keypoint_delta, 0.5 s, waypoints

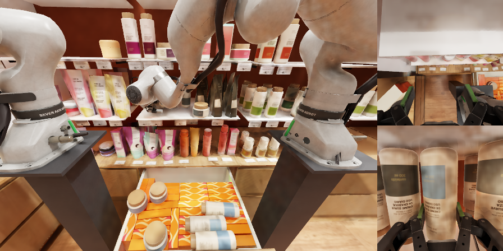R -158 193 827, 14 18 97, -99 0 14, 57. L -700 -105 547, 0 87 49, 100 -2 4, 91. Camera 851, 1 46 89, 100 -1 0

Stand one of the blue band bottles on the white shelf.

R488503501454493509534493496 L500500500505500500496500500
